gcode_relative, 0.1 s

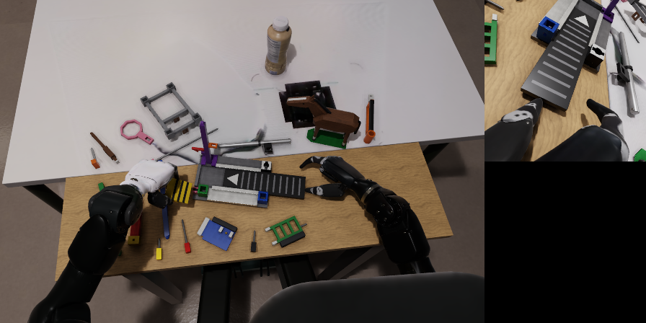R 480 -122 25, 12 76 -63, 93 14 33, 51, tips -1 82 174, -2 148 179, -14 100 120, -32 100 119, -50 102 118. L 453 201 70, -6 -25 -97, 98 -22 0, 51, tips -2 90 167, -6 154 175, 7 102 116, 26 106 115, 44 111 111. Camera 117 64 872, 44 -3 -90, -8 -100 0

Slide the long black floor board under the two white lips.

T1 G91 G1 X0.8 Y2.5 Z0.1 A0.0 B0.0 C0.0 S50.0
T2 G91 G1 X0.0 Y0.0 Z0.0 A0.0 B0.0 C0.0 S3.3
